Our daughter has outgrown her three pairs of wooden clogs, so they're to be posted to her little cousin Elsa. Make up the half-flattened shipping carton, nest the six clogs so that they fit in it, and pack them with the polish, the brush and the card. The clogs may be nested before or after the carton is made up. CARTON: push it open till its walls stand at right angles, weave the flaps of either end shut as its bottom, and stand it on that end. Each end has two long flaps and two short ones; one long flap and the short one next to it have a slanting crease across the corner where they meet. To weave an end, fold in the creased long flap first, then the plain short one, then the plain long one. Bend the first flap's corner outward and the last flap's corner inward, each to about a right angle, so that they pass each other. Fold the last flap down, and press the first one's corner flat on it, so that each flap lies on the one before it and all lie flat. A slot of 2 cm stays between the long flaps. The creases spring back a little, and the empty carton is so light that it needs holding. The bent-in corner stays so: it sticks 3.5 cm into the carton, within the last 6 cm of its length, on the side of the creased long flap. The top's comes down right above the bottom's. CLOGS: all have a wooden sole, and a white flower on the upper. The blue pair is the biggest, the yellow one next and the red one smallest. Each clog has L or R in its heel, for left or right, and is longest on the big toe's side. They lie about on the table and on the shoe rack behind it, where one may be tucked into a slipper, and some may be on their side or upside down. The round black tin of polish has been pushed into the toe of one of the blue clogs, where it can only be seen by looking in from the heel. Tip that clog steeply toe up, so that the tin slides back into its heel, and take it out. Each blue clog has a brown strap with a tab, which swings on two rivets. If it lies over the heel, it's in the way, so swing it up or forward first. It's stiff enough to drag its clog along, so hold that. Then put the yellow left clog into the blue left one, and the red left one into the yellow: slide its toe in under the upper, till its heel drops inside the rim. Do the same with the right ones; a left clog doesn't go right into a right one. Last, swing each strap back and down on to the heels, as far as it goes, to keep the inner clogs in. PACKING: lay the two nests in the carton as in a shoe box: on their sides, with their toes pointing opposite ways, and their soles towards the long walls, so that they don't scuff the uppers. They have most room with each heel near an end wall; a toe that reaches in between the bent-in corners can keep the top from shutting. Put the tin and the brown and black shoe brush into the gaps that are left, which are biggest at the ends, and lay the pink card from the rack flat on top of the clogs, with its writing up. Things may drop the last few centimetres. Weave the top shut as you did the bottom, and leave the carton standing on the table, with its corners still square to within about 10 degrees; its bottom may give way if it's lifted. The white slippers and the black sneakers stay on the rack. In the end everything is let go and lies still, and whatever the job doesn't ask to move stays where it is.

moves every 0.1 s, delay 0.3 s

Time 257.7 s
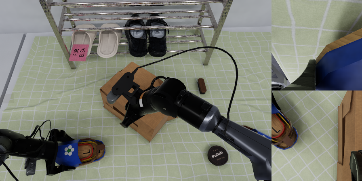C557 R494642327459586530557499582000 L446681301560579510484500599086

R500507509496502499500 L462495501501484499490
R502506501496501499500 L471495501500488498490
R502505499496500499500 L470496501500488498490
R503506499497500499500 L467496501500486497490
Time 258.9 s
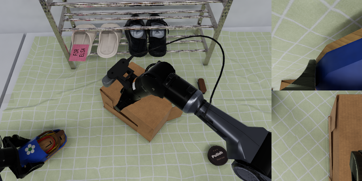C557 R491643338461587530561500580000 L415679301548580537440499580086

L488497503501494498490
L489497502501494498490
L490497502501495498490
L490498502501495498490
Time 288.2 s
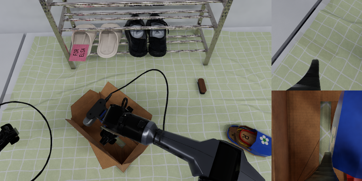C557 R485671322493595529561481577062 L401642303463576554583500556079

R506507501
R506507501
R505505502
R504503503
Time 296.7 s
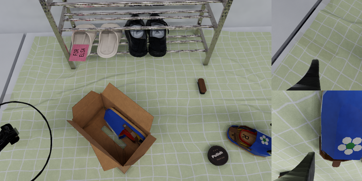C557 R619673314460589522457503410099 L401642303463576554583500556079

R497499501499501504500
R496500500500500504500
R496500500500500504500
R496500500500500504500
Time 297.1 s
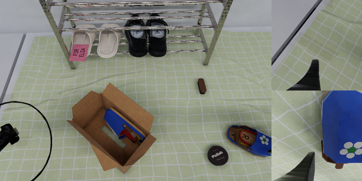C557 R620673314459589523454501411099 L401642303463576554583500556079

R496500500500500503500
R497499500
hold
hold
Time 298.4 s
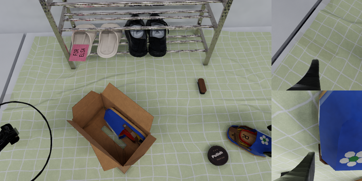C557 R618679314450583524455498411099 L401642303463576554583500556079

R497514500
R497511500
R496510500
R495511501
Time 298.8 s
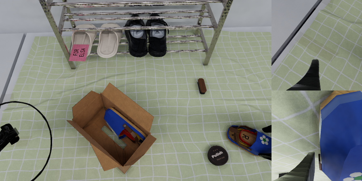C557 R616684315445580526456499410099 L401642303463576554583500556079

R494511501
R493511502
R493509501
R495506500
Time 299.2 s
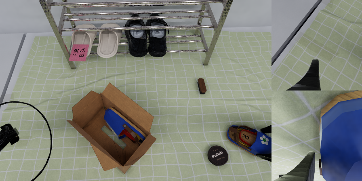C557 R616687315445579527455499411099 L401642303463576554583500556079

R496505499
R497504499
R497504499
R497504499499499500460
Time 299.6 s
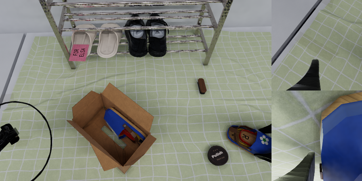C557 R615688315445579527455499411099 L401642303463576554583500556079

R497503499500499500460
R498502499500500500460
R498502499500500500460
R499502499500500500460
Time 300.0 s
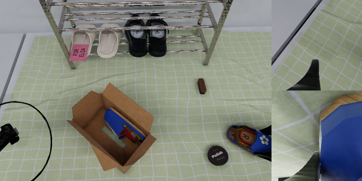C557 R615689315445579527455499411087 L401642303463576554583500556079

R499502499
R499502499
R499502499
R499502499
R498502499
R499502499
R499502499
R499502499
R497491500 L515497504501502497516
R495481501 L529494507501505493516
R493472501499500501490 L540492509501506491509
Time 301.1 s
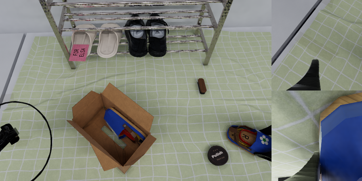C557 R615689315445579527455499411087 L401642303463576554583500556079

R494472501 L534490506501505493500
R483472504499501504490 L534488506502504493500
R474473508499502506490 L537488507502505492500
R466472511498503508490 L543487508502506491500
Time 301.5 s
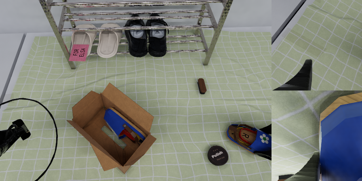C557 R614686315446580527454499411087 L409642305472578556585493552095

R470476509498502508490 L533488506502504493500
R468477509498503508490 L533488505502504493500
R465477510498503509490 L536488506502505492500
R460475512498504510490 L542487508502506490500
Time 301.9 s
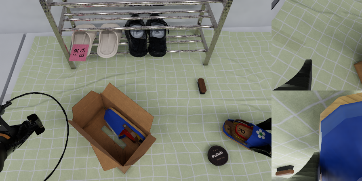C557 R607680318443578525453495412087 L421639309482579559587485547095

R467478510499503508490 L533490506501504492500
R466477510498504508490 L533490506501504492500
R464476511498504509490 L536491507501505492500
R460475512498505510490 L541490509501506491500
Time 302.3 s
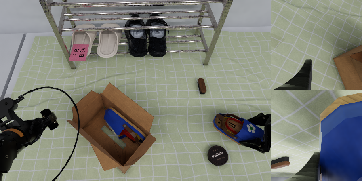C557 R596675321438575525451489413087 L433636311493578562588475541095

R467478510499504509490 L532492508501505493500
R468478510498504509490 L533491509501504493500
R466477511498504509490 L536490510502505492500
R462474513498504509490 L542488512502506490500
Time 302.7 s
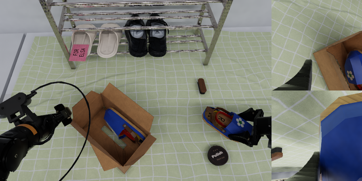C557 R585671324434571525449482416087 L444633314504577563587466536095

R469477511499504507490 L533490510502505493500
R470477513500504507490 L535489510502505492500
R467476515500505508490 L539489510502505491500
R464473517500506509490 L545488511503506489500
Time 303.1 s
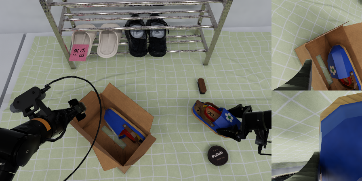C557 R574667326429566524448474418087 L455631317514576564586459531095

R470475514500505508490 L536490509502505491500
R471474515500504508490 L536489509502505491500
R468472516500504508490 L540488509502506491500
R464470519500505509490 L546487510502507489500
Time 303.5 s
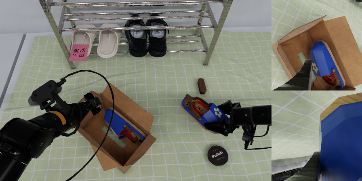C557 R563663329426562525447468422087 L467630321523574563584452525095

R470473515501505508490 L537489508502505491500
R470473516501505508490 L537489508502505491500
R467472516500505509490 L540489509502505490500
R463469519500505510490 L546488510502506489500
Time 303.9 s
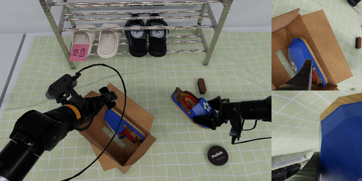C557 R553659332423558525447462425087 L478627324534570563581444520095

R470473515500504509490 L537490508501505491500
R470473516500504509490 L538494507500504490500
R467473516499505509490 L541498508499504490500
R464471518499505510490 L545500509499504489500
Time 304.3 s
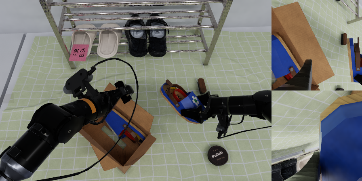C557 R543654336420553527446457428087 L490626328543566562576436515095

R469473515500504509490 L537499507500503491500
R482478511501503507490 L531500506499502492500
R492482508501502505490 L527501505499501493500
R496484506502502503490 L525502504498500493500
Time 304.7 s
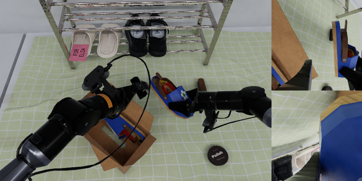C557 R532651339418549529447451431087 L502627331551562559570430513095

R498484505502501503490 L523502503499500494500
R499484505502501503490 L519501502499500495500
R498483505503501503490 L516499502500501496500
R498486503502500503490 L514498501500501496500
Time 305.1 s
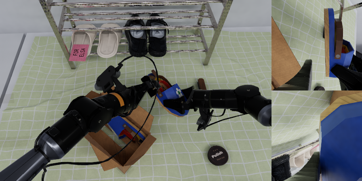C557 R529650340417547530447449433087 L510629333555560558566426514095

R498489501 L513498501500501496500
R499492499 L513498501500501497500
R499495498 L513498501500501497500
R499497498 L512497500
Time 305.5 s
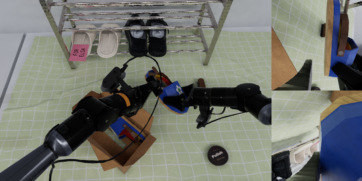C557 R529648342417546531446449433087 L513631334557559557563424516095

L509496499
L507495499
L505494499
L505495499
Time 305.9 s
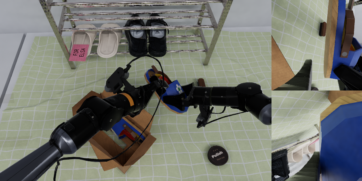C557 R529646341416545531448449432087 L516632335558559557562423517095

L505495499
L505495499
L504496499
L502497499
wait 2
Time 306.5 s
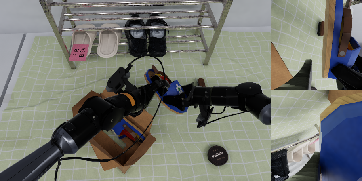C557 R529646341416545531448449432087 L517631334558558557561423516095

hold
L509506507499501499500
L516512513499502499500
L516513514
L514513514500502500500
L511510512
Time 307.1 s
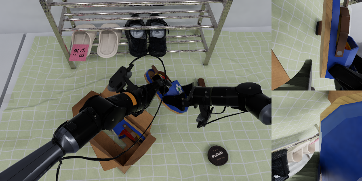C557 R529646341416545531448449432087 L519632335560557556560422516095

L510508512501502500500
L508507511
L505505508
L503504507
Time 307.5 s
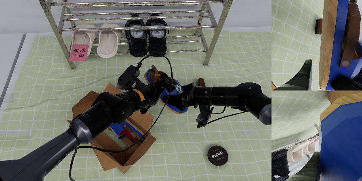C557 R529646341416545531448449432087 L524636339561558554560421516095

L502504507
L502505507
L503505507
L504505507
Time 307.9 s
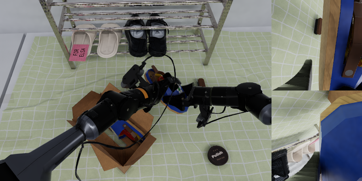C557 R529646341416545531448449432087 L527638341562557554560421515095

L502503505
L500501503
hold
hold
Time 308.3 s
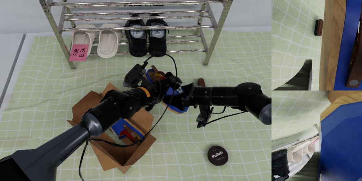C557 R529646341416545531448449432087 L528640343562557554560421515095

hold
L499500501501501501460
L499500501501501501460
L499500501500500501460
L499500501500500500460
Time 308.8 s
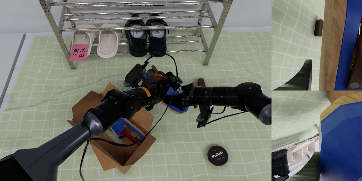C557 R529646341416545531448449432087 L528640344562557554560421515088

L499500500500500500460
L499500500500500500460
hold
hold
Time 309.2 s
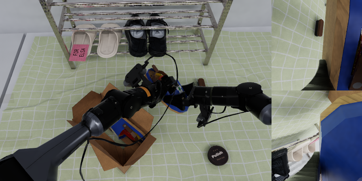C557 R529646342416544531447449432087 L528640344562557554560422514063

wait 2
R500501500500500500514
R500501500500500500514
R500501500500500500512
R501503500 L500497501
R501504500 L500494501
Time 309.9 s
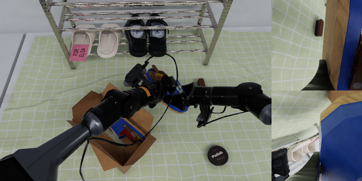C557 R529645342416544532448449432093 L528641344562558553561422514063

R501504500 L500494501
R501504500 L501494501
R513497495 L501495501
R526491489 L500495501
R526491489 L500495502
R529492483501498495500 L500495502
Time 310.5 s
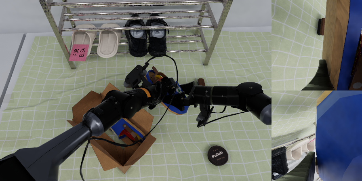C557 R529644342416543532448449432099 L528642343561559552562423515063

R531493478504496492500 L500496501
R525495481503496492500 L500497500
R520499480506494489493 L500498500
R517502479509493486493
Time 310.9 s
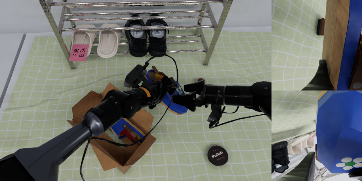C557 R537640339416544532448452429099 L528641343562559553561422515063

R517502480511492485500 L491488493
R516503481510493486500 L483478486499499501490
R514504482509493487500 L476472480498499502490
R510505488505496491500 L481483485497500503490
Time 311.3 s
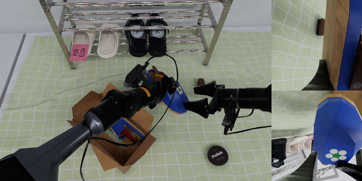C557 R543637333419550531448465422093 L528641343562558553561422515063

R510504488505496491500 L480487485497500503490
R512504487506495490500 L478485482496500503490
R513504485508494488500 L473479479496499504490
R514504484509493487500 L467480478494497505490
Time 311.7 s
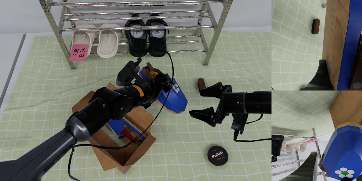C557 R547636328423556531451480415093 L523631339562558553560421515063

R515504484509493487500 L464484479493496506490
R515503484509494487500 L463487480492495506490
R515503483509493486500 L460498482490493508490
R516504482510493485500 L457507485488491509490
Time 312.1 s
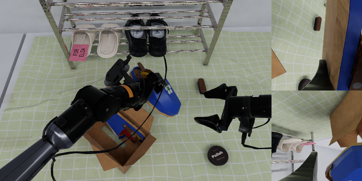C557 R550635324428561532456494411093 L515623332560561552561423520063

R514504485508494488500 L463512489489491509490
R515504484509494487500 L462518491488490509490
R516504483510493486500 L461522492486489510490
R514504486509494487500 L467521494488491509490
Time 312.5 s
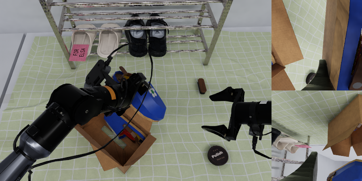C557 R554634319434567534464511408093 L503620327552569550563429532063

R515505487509493487500 L466524493487491510490
R515506486509492486500 L463526492486490510490
R513506488507493488500 L468523492488491509490
R513508488507492486500 L465526491487490510490
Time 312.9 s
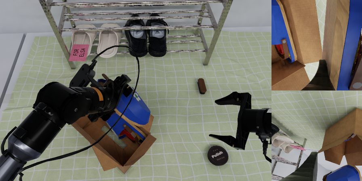C557 R557633314439570537473526407093 L492624325541578547563438547063

R514510489508491485500 L462527491486489510490
R512510491506492487500 L467525491487491509490
R512512491506490486500 L478519492490495507490
R512515491506488484500 L488513493494498505490
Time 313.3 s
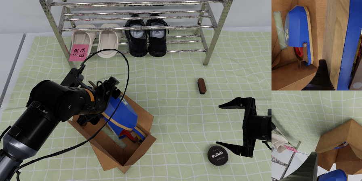C557 R561634310445574539486538408093 L483628323531585542562448559063

R512519491507485482500 L493510495495499504490
R511521492506484481500 L494510495496500503490
R511523496506484480500 L494510495496500503490
R511524499506484480500 L495510495496500503490
